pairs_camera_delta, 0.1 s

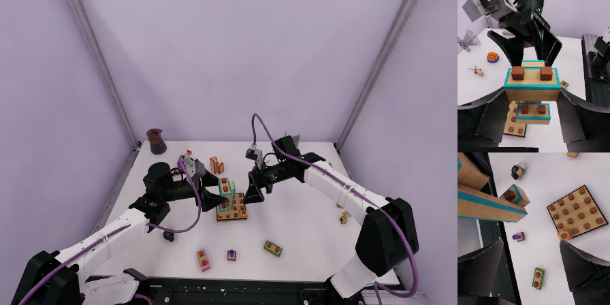R 67 143 725, -85 35 39, 30 -28 91, 85. L -17 120 660, 98 -14 13, 19 69 -70, 63. Camera 825, -1 -70 -71

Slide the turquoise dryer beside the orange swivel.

R: position x=-24 y=-11 z=-32 rotation rx=+14.0 ry=-17.5 rz=+1.8 grip=+1 | L: position x=+2 y=-1 z=-2 rotation rx=+0.5 ry=+0.5 rz=+0.2 grip=-41
